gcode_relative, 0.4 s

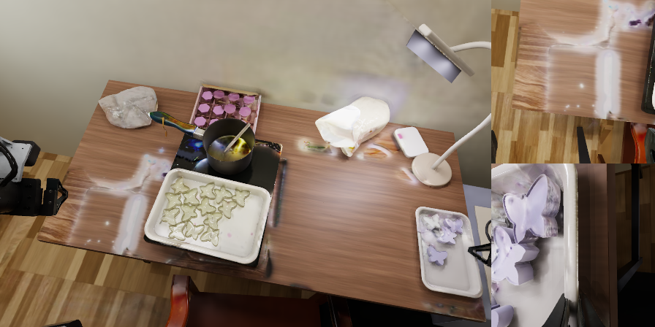R 287 -604 25, 46 40 -79, -11 -86 -50, 9. L 269 446 301, 46 1 -89, 1 -100 0, 98. Camera 16 32 913, 50 1 -87, 5 -100 2

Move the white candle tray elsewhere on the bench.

T1 G91 G1 X-0.1 Y-2.4 Z-0.2 A-0.1 B-0.4 C-0.3 S0.0
